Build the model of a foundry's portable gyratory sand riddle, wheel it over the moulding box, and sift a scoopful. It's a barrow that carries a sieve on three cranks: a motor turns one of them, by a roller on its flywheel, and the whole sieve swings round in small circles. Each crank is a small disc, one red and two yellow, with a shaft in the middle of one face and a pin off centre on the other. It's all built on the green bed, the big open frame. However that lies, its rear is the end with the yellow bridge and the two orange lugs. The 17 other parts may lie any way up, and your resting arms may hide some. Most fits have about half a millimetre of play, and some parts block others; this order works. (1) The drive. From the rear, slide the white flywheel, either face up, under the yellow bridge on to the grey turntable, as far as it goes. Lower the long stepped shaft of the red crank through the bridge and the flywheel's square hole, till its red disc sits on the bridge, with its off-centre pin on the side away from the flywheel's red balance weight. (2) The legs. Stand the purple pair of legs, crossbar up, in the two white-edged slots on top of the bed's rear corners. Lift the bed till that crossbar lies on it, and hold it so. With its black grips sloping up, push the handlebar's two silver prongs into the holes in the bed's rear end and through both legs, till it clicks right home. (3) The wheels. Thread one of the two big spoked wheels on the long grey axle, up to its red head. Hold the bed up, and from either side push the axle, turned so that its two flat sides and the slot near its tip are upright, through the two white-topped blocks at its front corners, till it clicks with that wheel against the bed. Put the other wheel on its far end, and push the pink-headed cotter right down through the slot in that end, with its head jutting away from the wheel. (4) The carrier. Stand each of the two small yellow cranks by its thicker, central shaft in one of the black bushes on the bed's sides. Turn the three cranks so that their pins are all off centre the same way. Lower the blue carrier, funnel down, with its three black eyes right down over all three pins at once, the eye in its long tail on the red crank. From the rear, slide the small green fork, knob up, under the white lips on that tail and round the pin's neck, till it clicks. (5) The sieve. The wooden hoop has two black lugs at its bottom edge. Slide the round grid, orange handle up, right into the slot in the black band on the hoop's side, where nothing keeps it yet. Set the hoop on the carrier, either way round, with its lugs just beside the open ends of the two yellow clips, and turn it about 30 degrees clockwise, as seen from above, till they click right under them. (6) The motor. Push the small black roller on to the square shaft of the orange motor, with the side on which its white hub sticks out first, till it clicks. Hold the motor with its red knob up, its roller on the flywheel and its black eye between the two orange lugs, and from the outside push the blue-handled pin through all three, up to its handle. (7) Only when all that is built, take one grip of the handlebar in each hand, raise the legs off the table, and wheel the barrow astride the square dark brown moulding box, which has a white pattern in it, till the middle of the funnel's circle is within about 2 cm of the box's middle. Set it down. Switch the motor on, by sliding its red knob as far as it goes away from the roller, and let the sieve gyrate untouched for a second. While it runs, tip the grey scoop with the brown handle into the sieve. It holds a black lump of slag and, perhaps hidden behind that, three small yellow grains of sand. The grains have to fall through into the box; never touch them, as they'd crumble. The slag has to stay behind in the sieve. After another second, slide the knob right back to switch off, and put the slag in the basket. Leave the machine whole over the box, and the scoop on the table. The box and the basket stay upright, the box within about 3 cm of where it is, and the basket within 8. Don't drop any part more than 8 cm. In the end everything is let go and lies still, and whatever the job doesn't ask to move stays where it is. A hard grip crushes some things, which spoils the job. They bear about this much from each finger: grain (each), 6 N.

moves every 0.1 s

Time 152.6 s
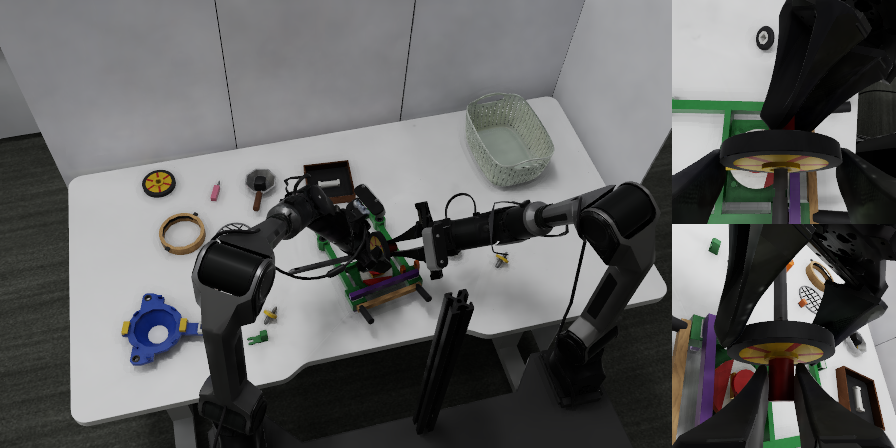C555 R523776431412547510478442578016 L519778429558581510539483410073

R499498499
R499498499
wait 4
L500500500500500500520
L500500500500500500520
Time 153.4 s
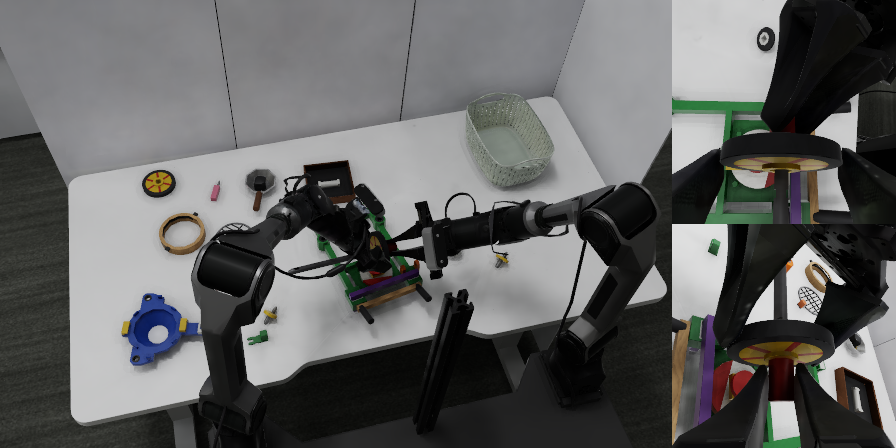C555 R523776431412547510478442578016 L519777430558581511539484409083

L500500500500500500515
R501500502 L500502498
R502500502 L500502498
R502500502 L500502498
L500502498
L497497498
L493492497
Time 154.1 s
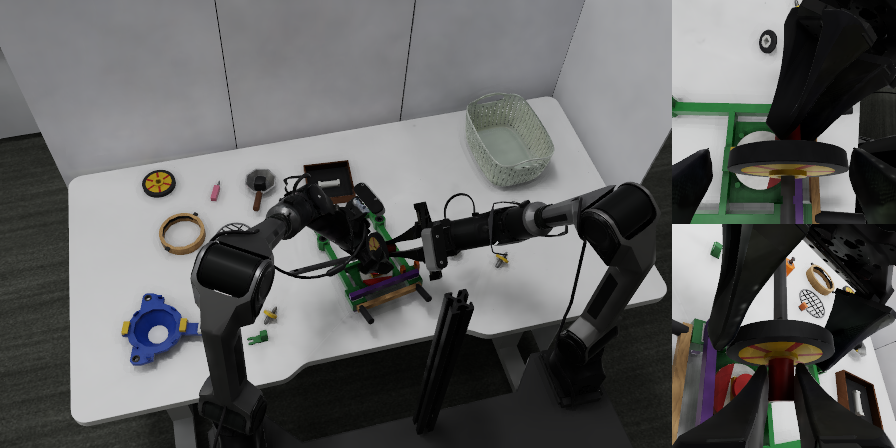C555 R523776431412546510478441578016 L519777430558580512540485410091

L486481495
L479473494
L484480495
L491490496
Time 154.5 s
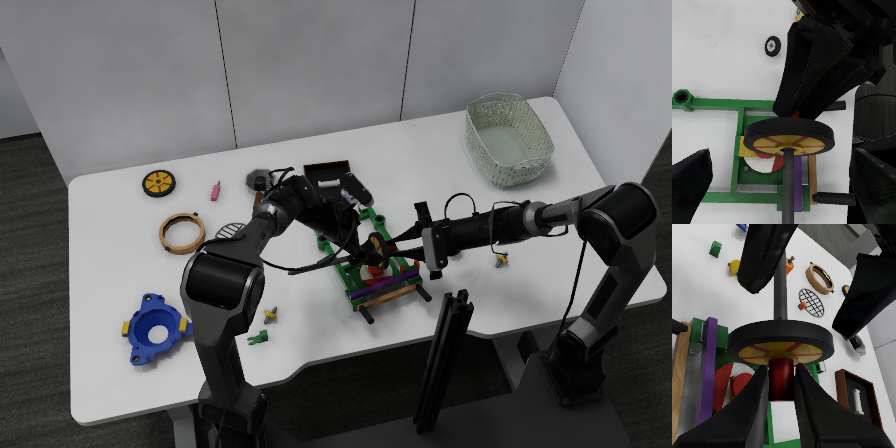C555 R523776431412546510478441578016 L514769430559580513541485410091

R500490501501500499490 L496498497
R501479502502500498490 L498501496
R503485509508500494490 L499500497
R504496516513500490490 L499500498
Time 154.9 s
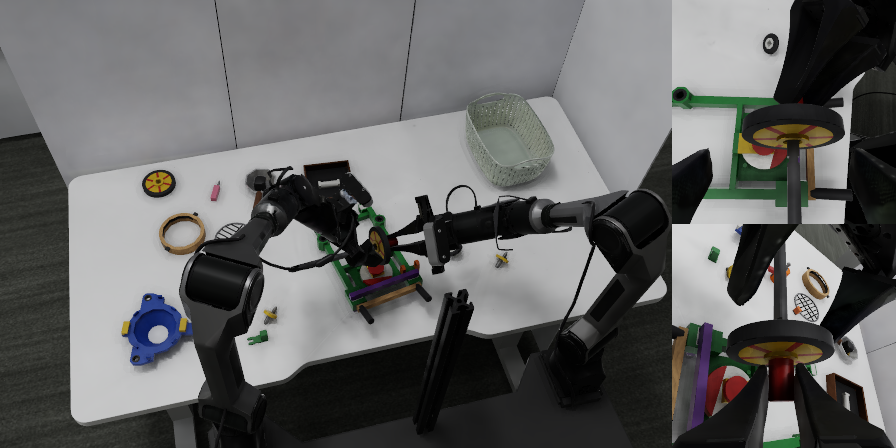C555 R523771431413548511476439575016 L513769429558580512540485410091

R506508521517500487490 L497504501502506505495
R507514524519500486490 L495507504505512509495
R509513524518501487490 L494510505506517511491
R511513523516503487490 L495515504506520513493
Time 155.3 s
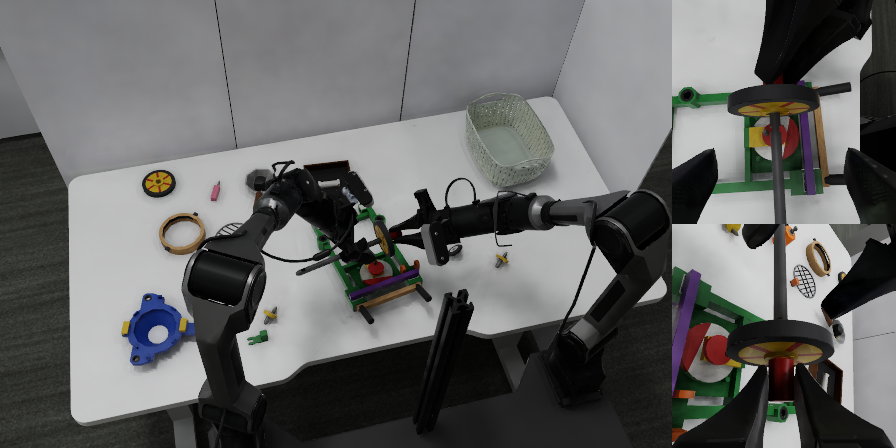C555 R526774438419556520466429561016 L511770431552585510531492405082

R516511523511508489490 L495516503506520513491
R519508523508512492490 L495516504507520513494
R525503522503517496490 L495515504507520513491
R530499521500520498490 L495515504507521513493
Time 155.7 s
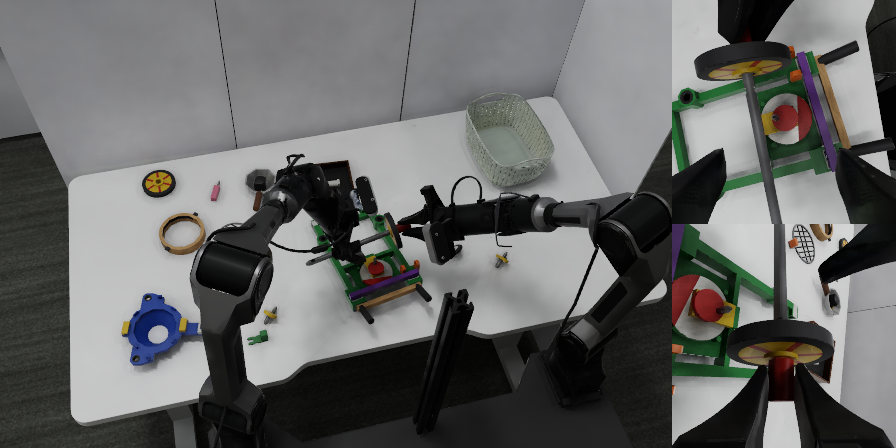C555 R532775444426559533467426559016 L509774433542591507510503401071

R535497520497523500490 L495515504507520514491
R538495520495525502490 L495515505506520514494
R539495519494526503490 L495515505506520513491
R539495519494526504490 L494515505506521513493
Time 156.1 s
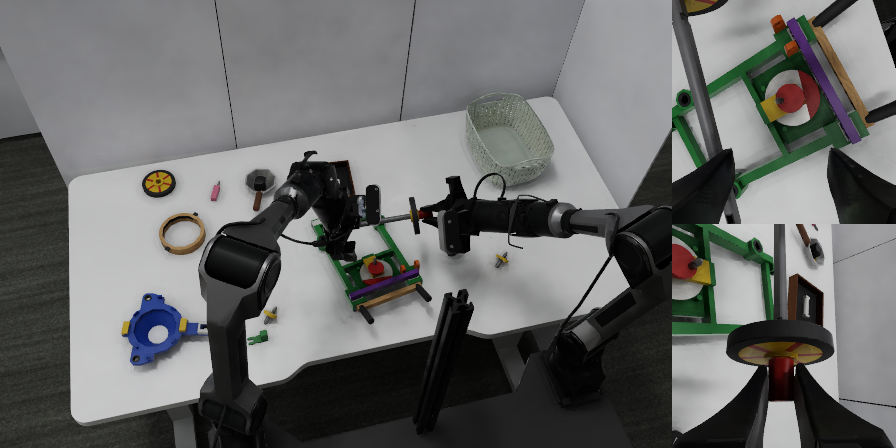C555 R543773450435558548485427567016 L507778435529595507488511401059

R538495519494526505490 L494515505507521513491
R539495518493526506490 L495515505507520514493
R539495517493526506490 L495515505507520514491
R539495516493526506490 L495515506507520513494
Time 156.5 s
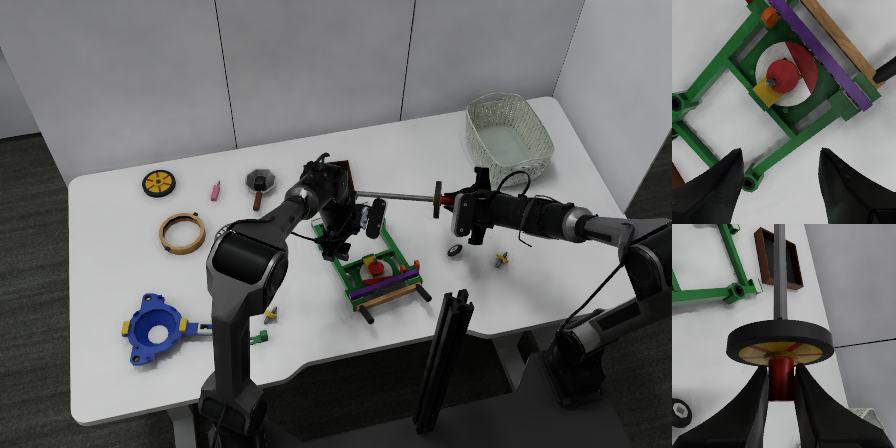C555 R554769456445557562508430571016 L504781436516598509465514407048

R538495516493526507490 L495514507507520513491
R538495516493525507490 L496514508507521513493
R538496515493525508490 L496514509508521513495
R538495515493525508490 L497514509508521512500
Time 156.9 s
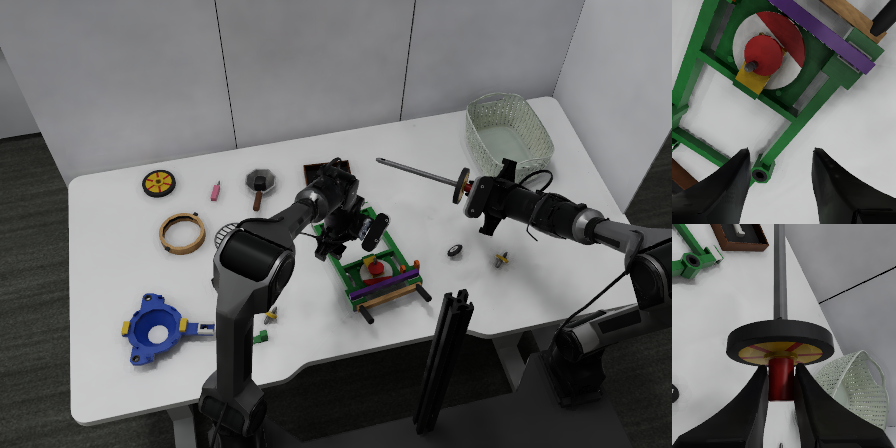C555 R564767460457557570529435570016 L502785437506599512446513417039

R538494515494525509490 L497514509508520512500
R537493516494525509490 L496516507508520513500
R535491516495524510490 L495517506507520513500
R532490515495522510490 L496516505506519512500
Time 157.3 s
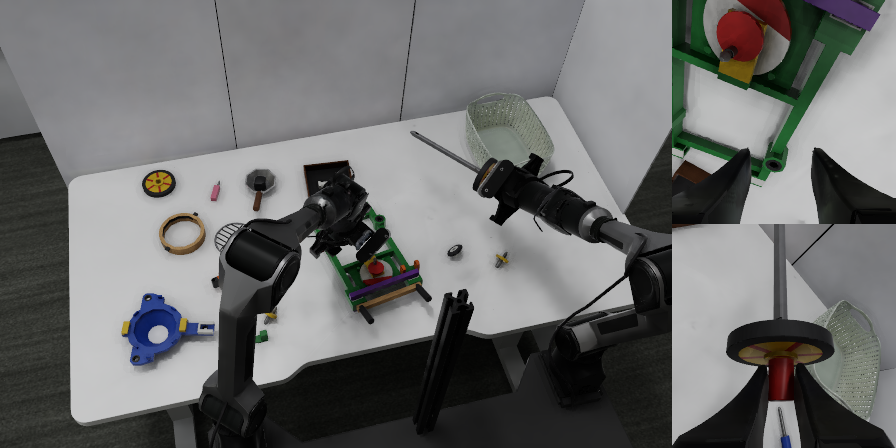C555 R577765465472558577555444562016 L500788440495597522427511432039

R525492511496517508490 L498513504505515509500
R521493510497515506490 L499512503504513508500
R518494508497513506490 L499511502503512507500
R517494508497512505490 L500511502503511506500
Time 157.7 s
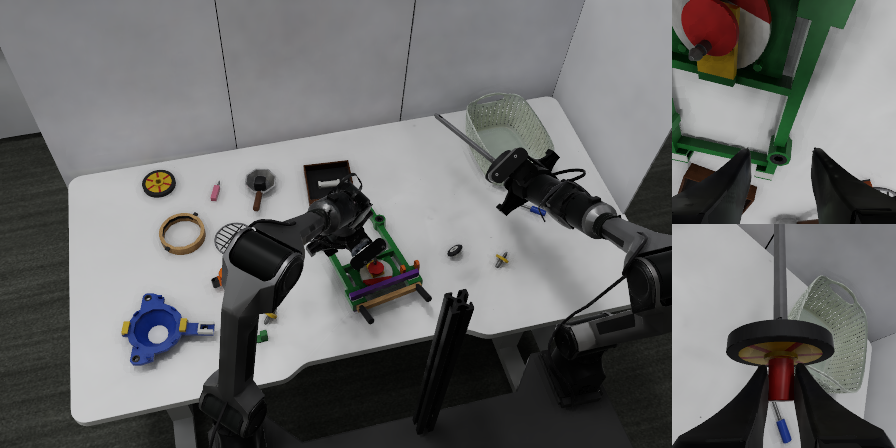C555 R583764468480558579567449554016 L498790442490596527419508442039

R515495507497510505490 L500511501502510505500
R513496506498509504490 L501510500502509505500
R510498504498506503490 L501509500501507504500
R506499503498504501490 L500511500502509505500
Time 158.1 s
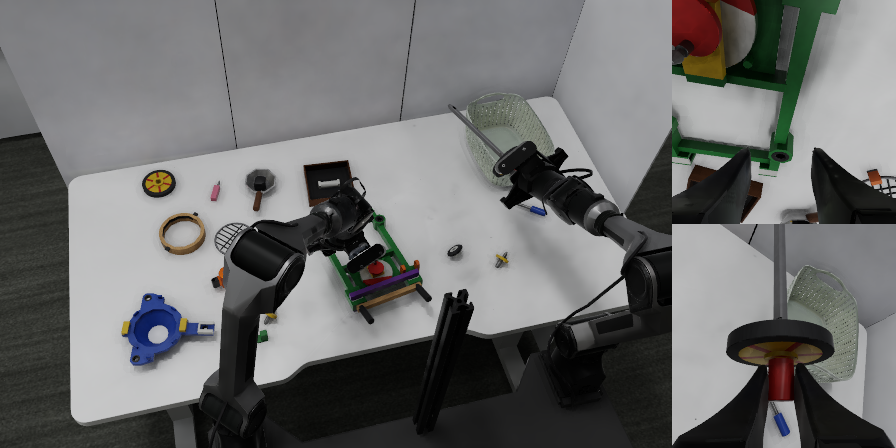C555 R587763470483558580573453549016 L498791443487594531415505448039

R504499502498503500490 L500512502503512507500
R503499502 L499514502503514509500
R502500501 L500511501502511506500
L501509499501507504500
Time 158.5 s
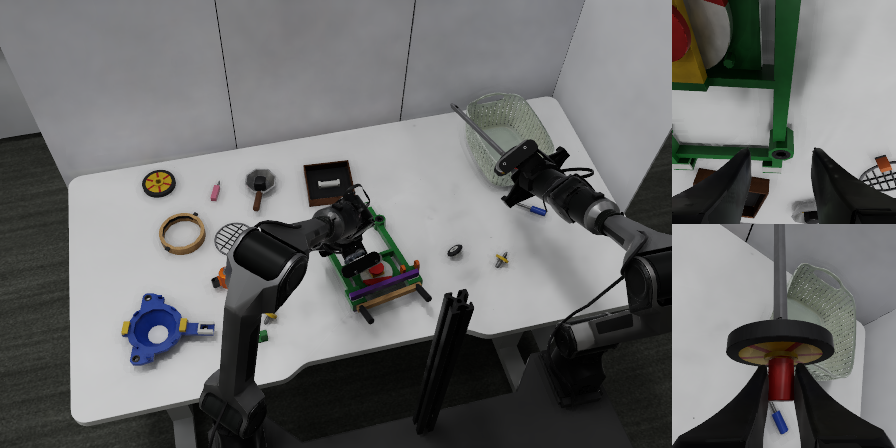C555 R587762470485559579574453549016 L497792444484592535410501457039

L503507498500505502500
L503507498499504501500
L503507498499503501500
L503507498
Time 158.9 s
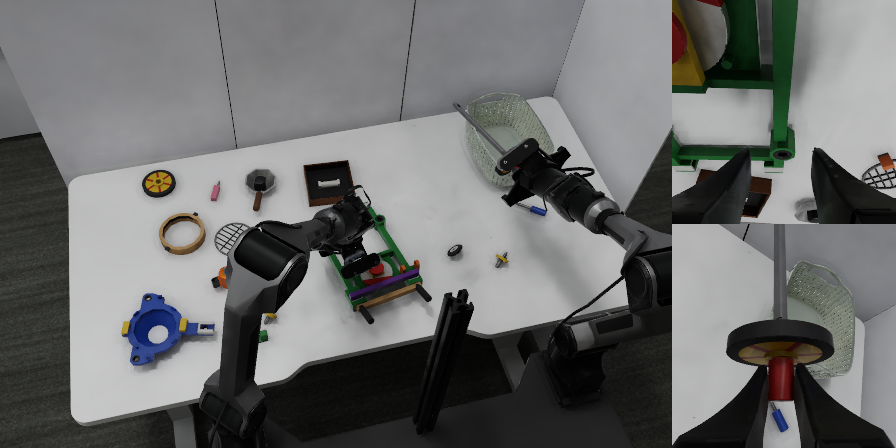C555 R588762470486559579575454548016 L497793444484592536409500458039

L502506498
L501504498
hold
hold
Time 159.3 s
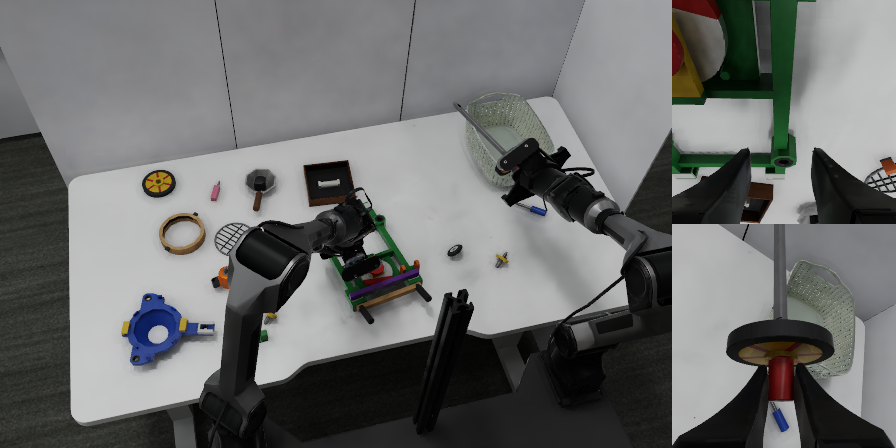C555 R588762470486559579575454548016 L497794443484592536408500460039

hold
hold
hold
hold
L498510504
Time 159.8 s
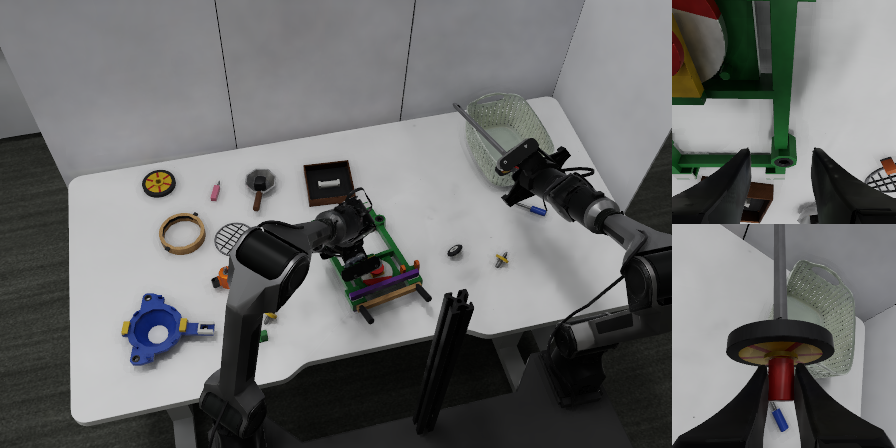C555 R588762470486559579575454548016 L497794443484592536408500460039

L496520509500501499500
L494525511
L493525511
L494518510
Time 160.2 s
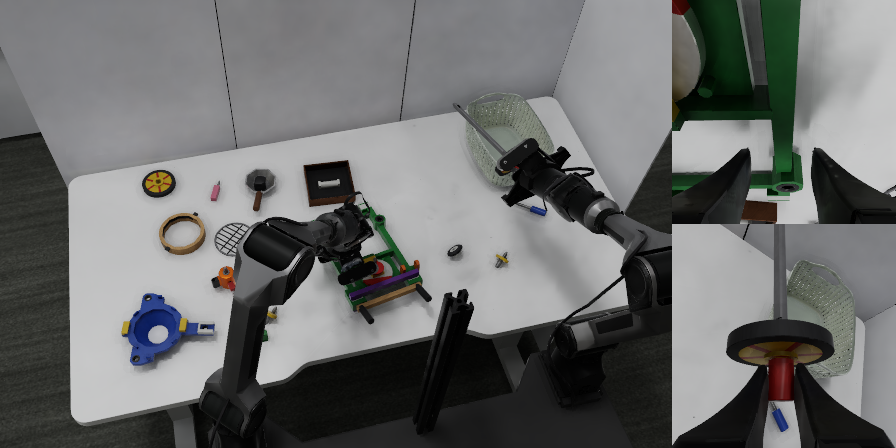C555 R588762470486559579575454548016 L496802446485592536407499463039

L495513508
L496509506
L497506505
L497503504
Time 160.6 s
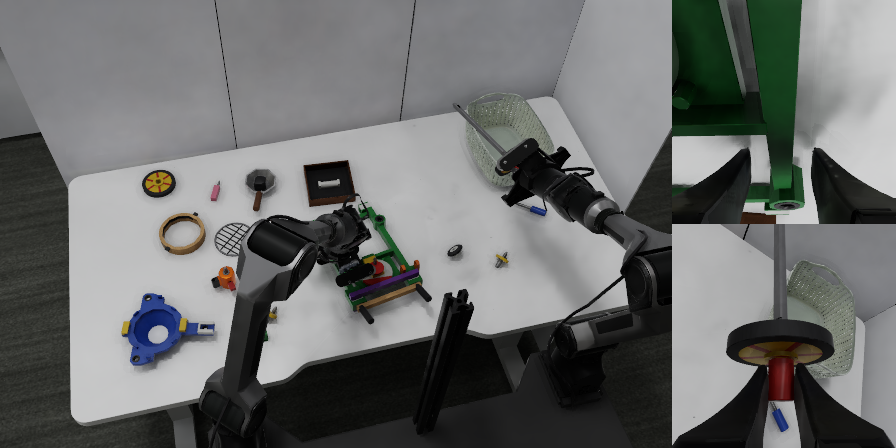C555 R588762470486559579575454548016 L496806447485592536407499463039

L498501503
L498500503
L498499503
L498499503
L498498503
L498498502
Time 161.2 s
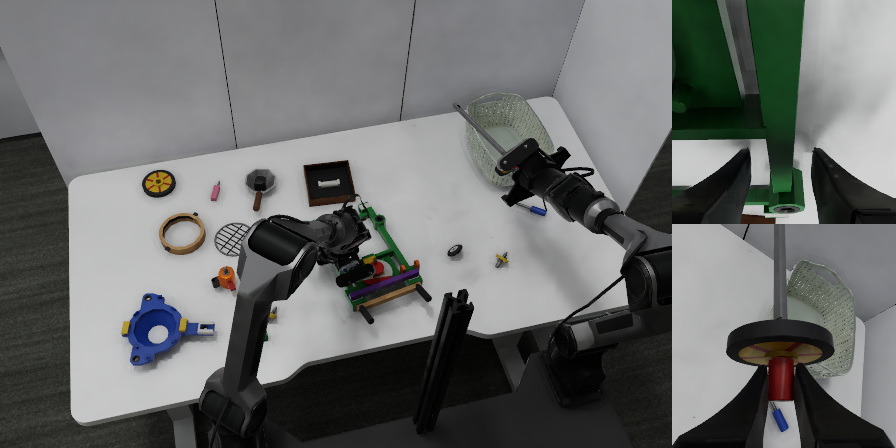C555 R588762470486559579575454548016 L496806447485592536407499462039

L499499502500499500492
L500499502500499500492
L500499501
hold
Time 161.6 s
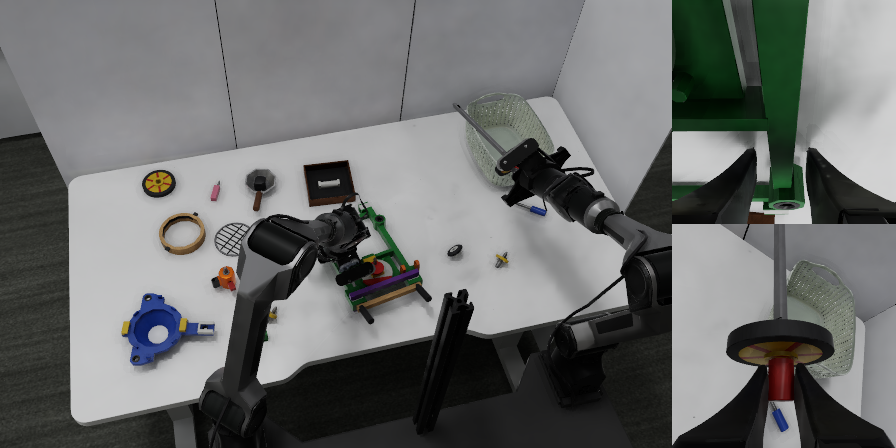C555 R588762470486559579575454548016 L495806448485592536408500462031

hold
hold
L500500500500500500469
L500500500500500500469
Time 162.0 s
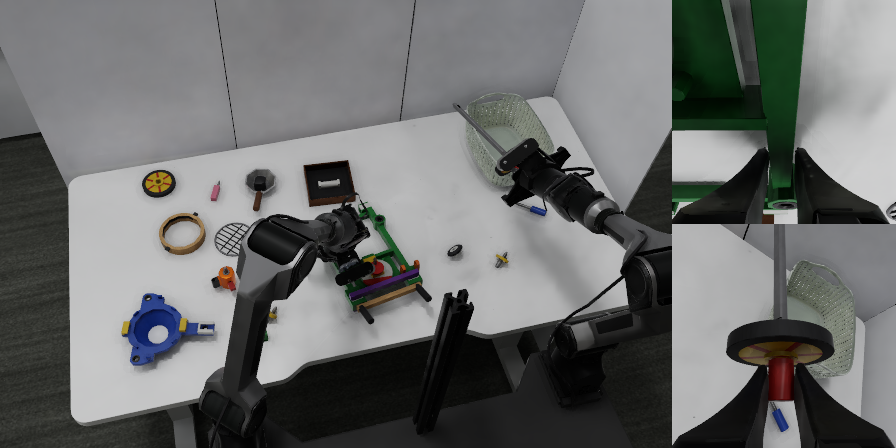C555 R588762470486559579575454548016 L495806448485592536408500462014

L500500500500500500484
L500500500500500500489
L501500500500500500489
L501500500500500500489
L500491500
L501482500
L501475500
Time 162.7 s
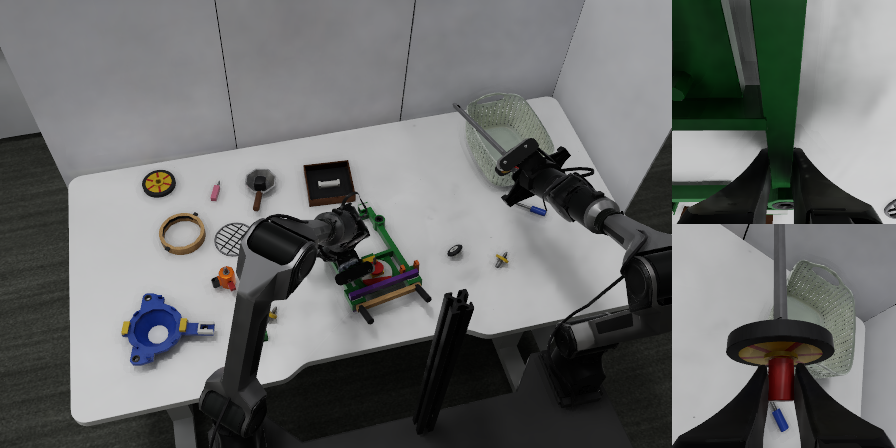C555 R588762470486559579575454548016 L495805448484592535408498462012

L501468501
L503472503
L504480503502500497490
L504487503502500497490
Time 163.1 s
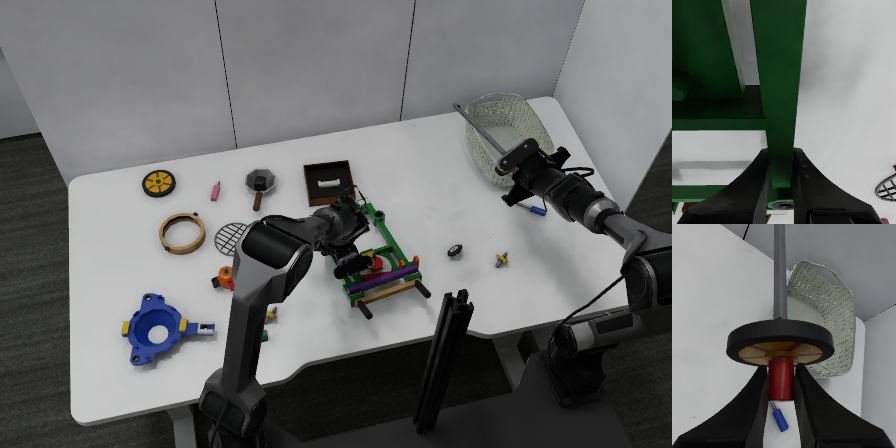C555 R588762470486559579575454548016 L494800448483593534407497462012

L504489503502500498490
L503489503502499498490
L503489503502499498490
L503491503502499498490
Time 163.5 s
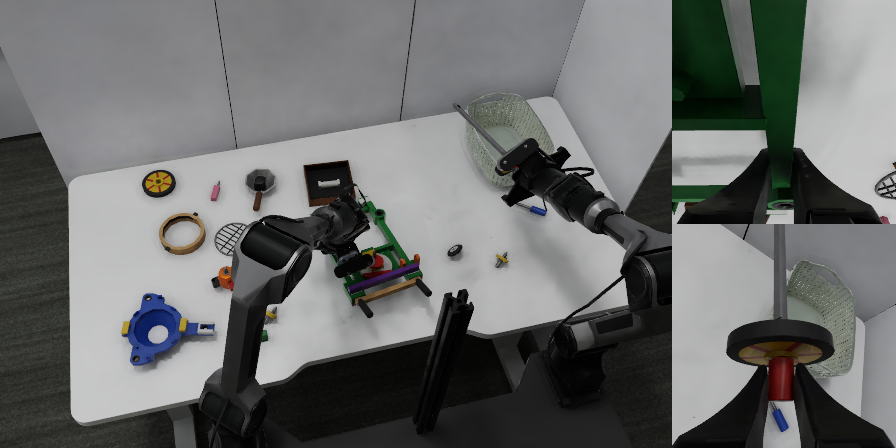C555 R588762470486559579575454548016 L495799448484592535407498462012

L503494502
L501497501
hold
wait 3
R494503500502495498490 L490498490501501500490
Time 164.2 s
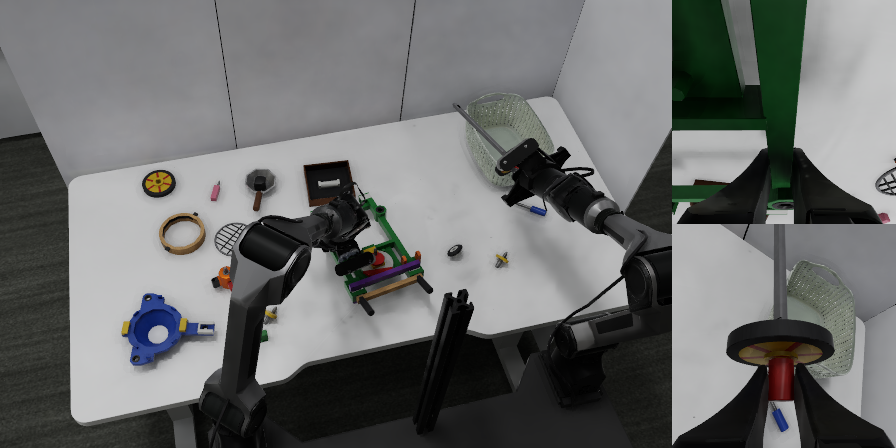C555 R588762470486559579575454548016 L495798448485592535408499462012

R487507500503490496490 L479496480502501500490
R482509499503487494490 L471497473502501501490
R480511498503485493490 L469497473503502501490
R479513497503484493490 L468497474504503501490
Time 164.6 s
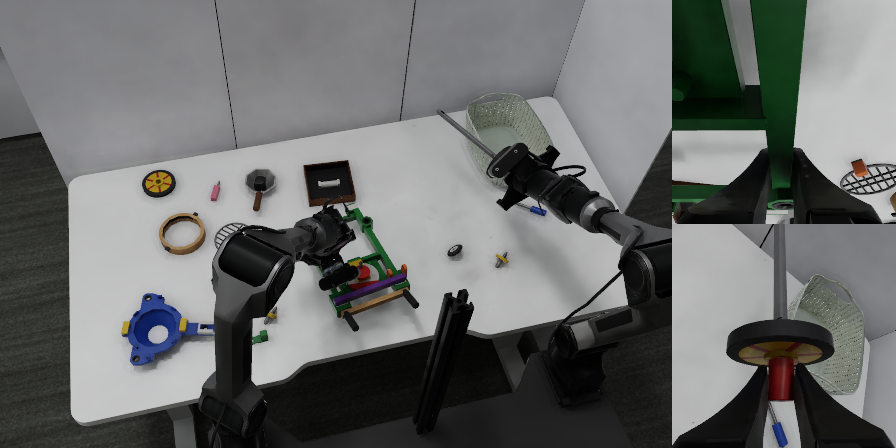C555 R583764471479558579565448555016 L486795438484592537408499462012

R479512497503484494490 L469496475504503501490
R479513497503484494490 L470497475503503501490
R478512497503484495490 L469497474503503501490
R478512496502484495490 L470497474503503500490
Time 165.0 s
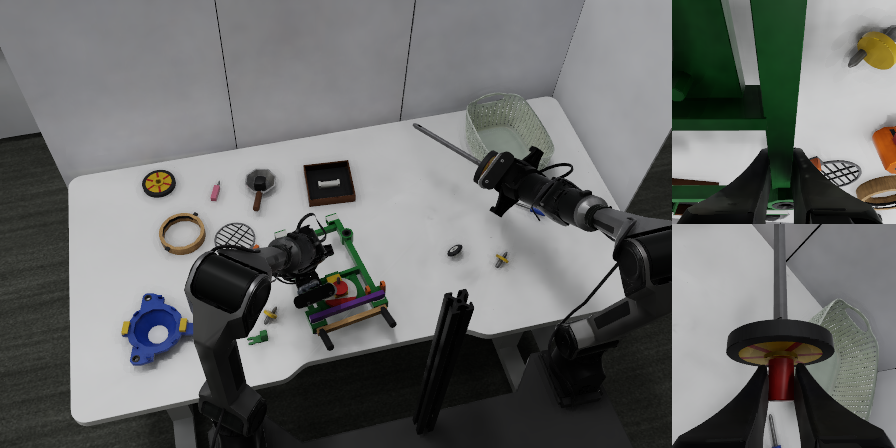C555 R576768471470557576551442564016 L475793429484590540407500463012

R478513495502483495490 L470498473503503500490
R478513495502483496490 L470498473503504501490
R478513495502484497490 L471498473503504501490
R475514495502482497490 L482500483502504501490
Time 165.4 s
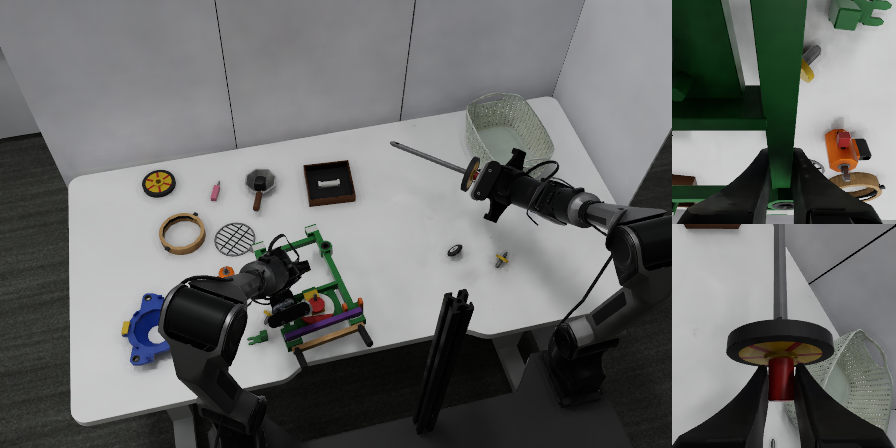C555 R570771470461558572538439570016 L466791421484589543407501464012

R471515496503479496490 L493502492500503501490
R468516496503476497490 L500503499
R466513497504475498490 L501503500
R466512497504475499490 L501503500
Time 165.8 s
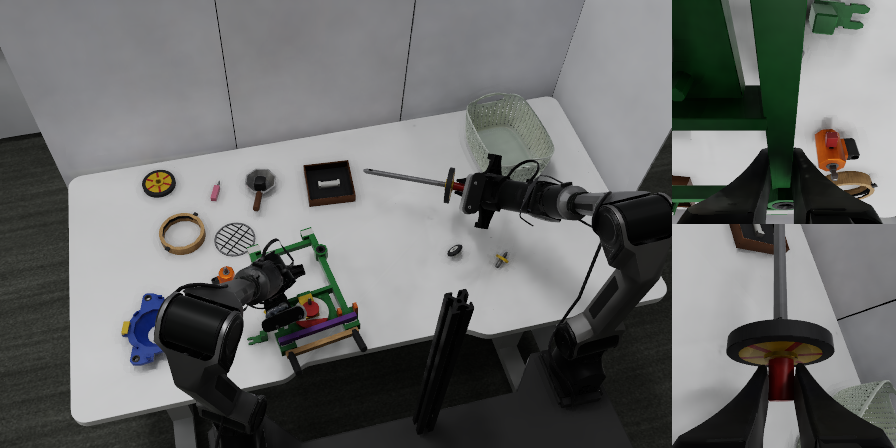C555 R560778469445558560514436576016 L464790419484588544406501465012

R467512496503475499490 L501503500
R469512496503475500490 L501503500
R469512496503476501490 L500503499
R479507496502483502490 L500503499
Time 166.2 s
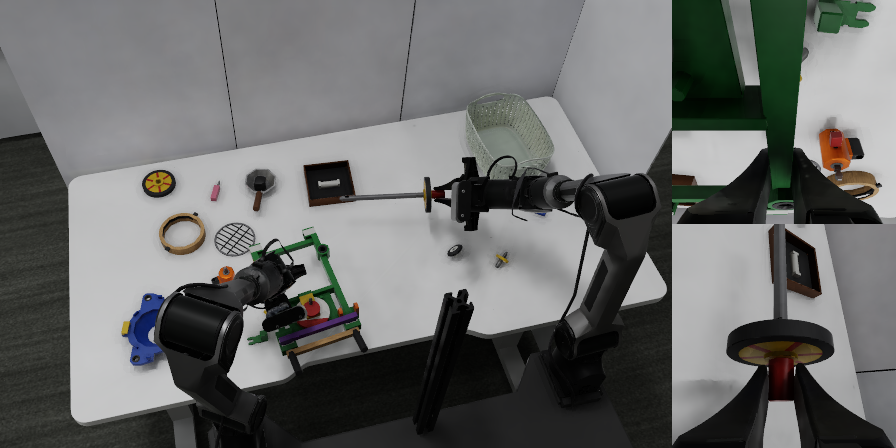C555 R550782469433558546495435576016 L464790420485588545406502466012

R482506497502485502490 L500503499
R483505497502486502490 L499502499
R483506498502486502490
R488504498501490502490
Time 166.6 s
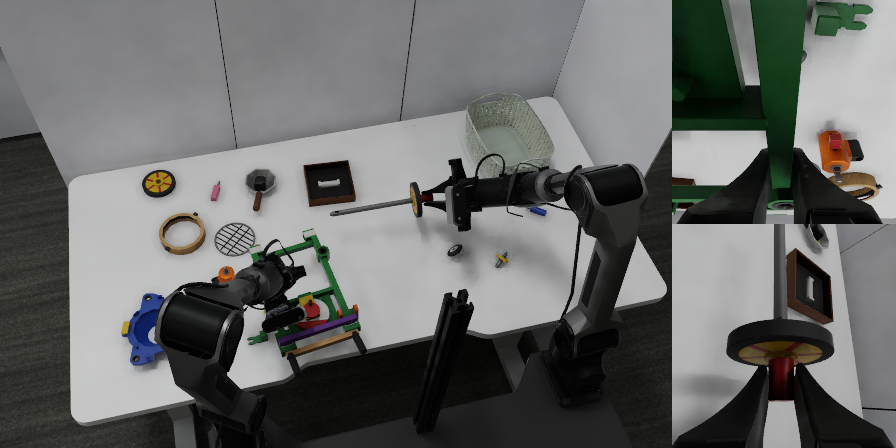C555 R544786468425557534482433572016 L464791419485589544406501466012

R490502497501491502490
R491502497501492502490
R491502497501492502490
R491502497501492502490
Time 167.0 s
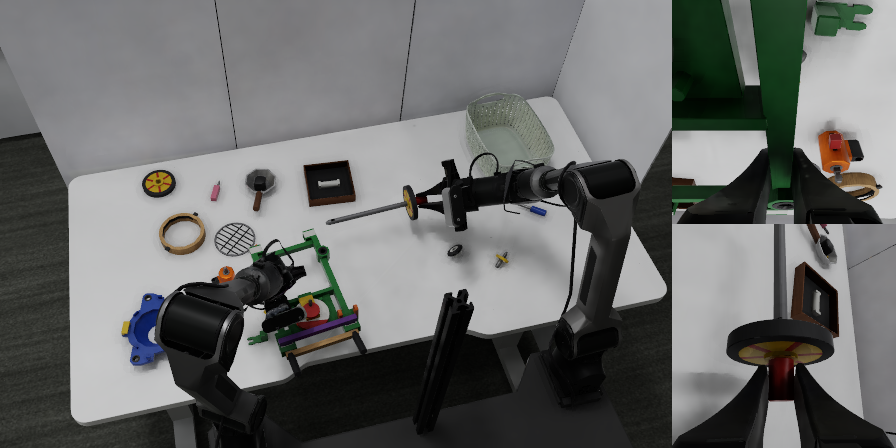C555 R541787468422556528477432570016 L464791419485589544406501466012

R491502498501492502490
R491501498501492502490
R493500497501494502490
R495499497500496502490
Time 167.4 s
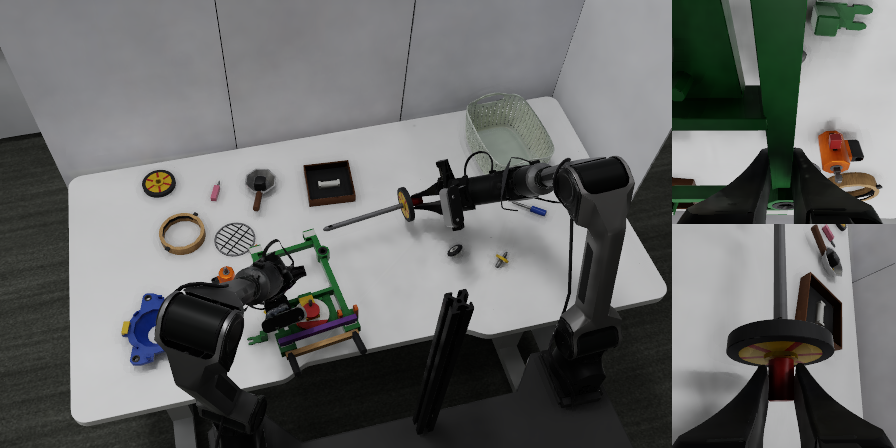C555 R539788468420555523473432568016 L464791419485589544406501466012

R497499497
R498498497
R498498498
R498498498
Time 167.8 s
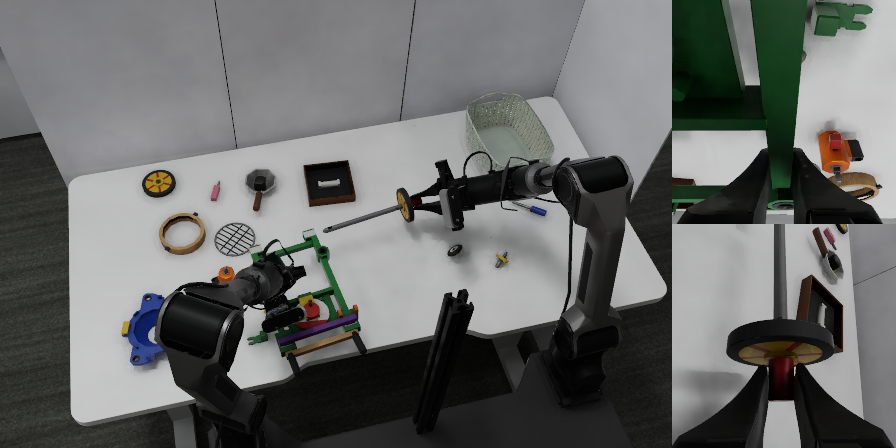C555 R539788468419555522472432567016 L464791419485589544406501466012

R498498498
R499498498
hold
hold
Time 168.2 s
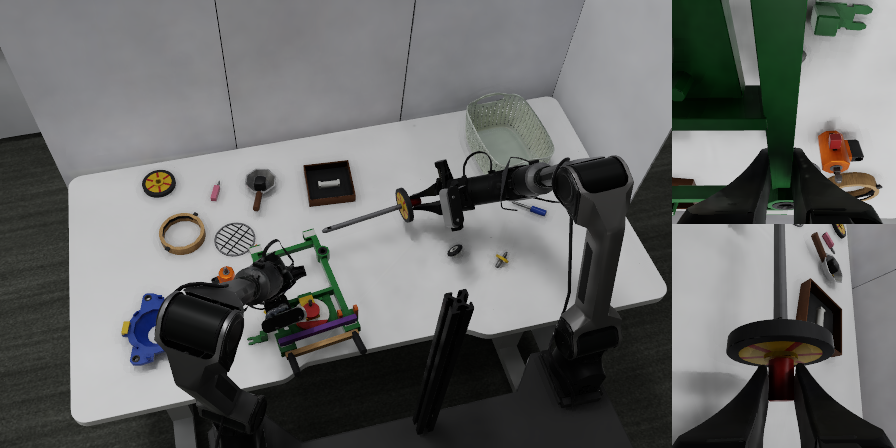C555 R539788468419554521472431567016 L464791419485589544406501466012

hold
hold
L503501501501500499490
L506501502
L508502504501500498490
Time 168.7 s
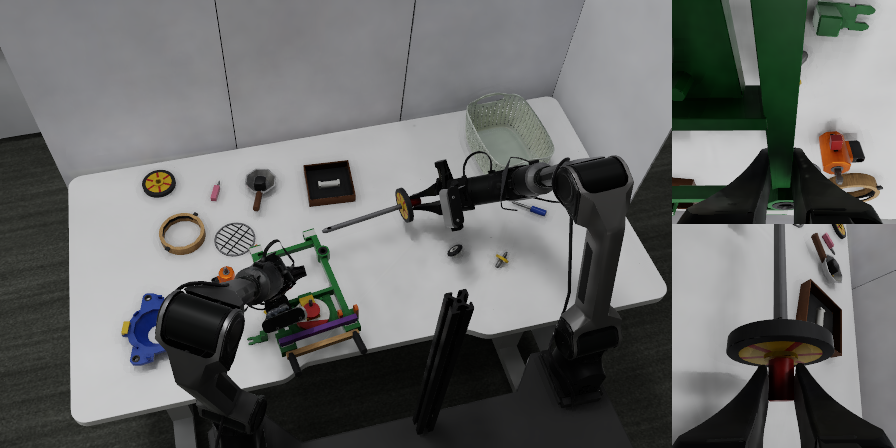C555 R539788468418554521472431567016 L464791419485588544406501466012

L509501504
L507500504
L505498504
L504497504
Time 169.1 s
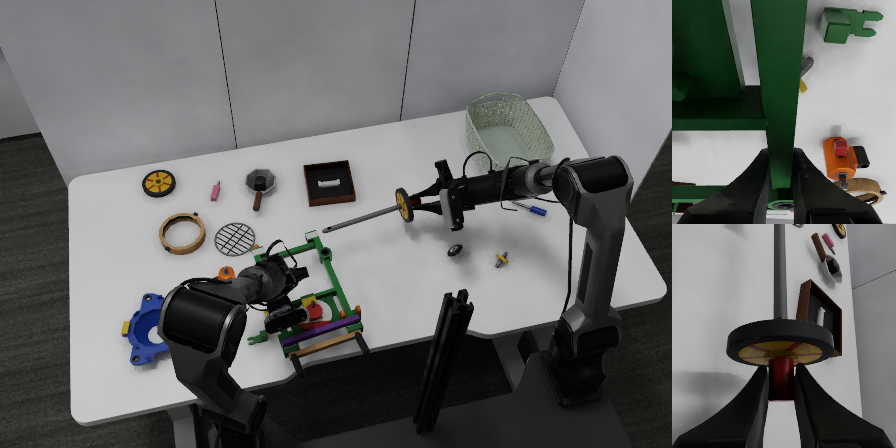C555 R539788468418554521472431567016 L466793419486589544406501466012

L504497504
L504497504
L504497504
L503497504
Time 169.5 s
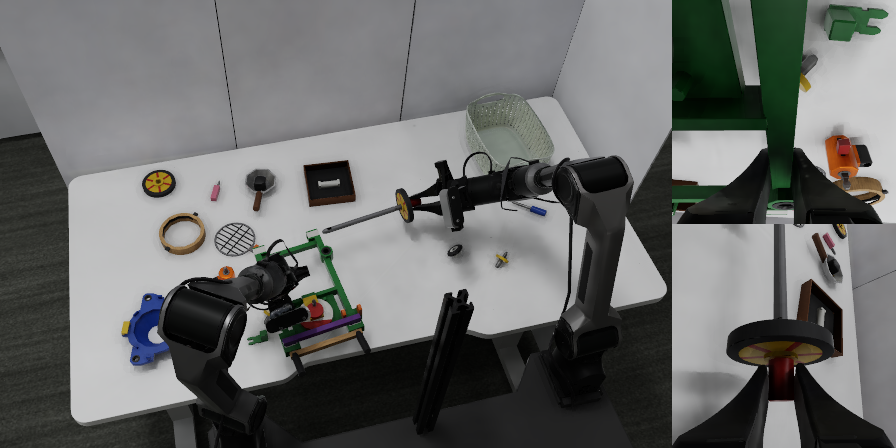C555 R539788467419554521472431567016 L466792420486589544406502466012

L502498502
hold
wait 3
L500500500
L501501501500501499490
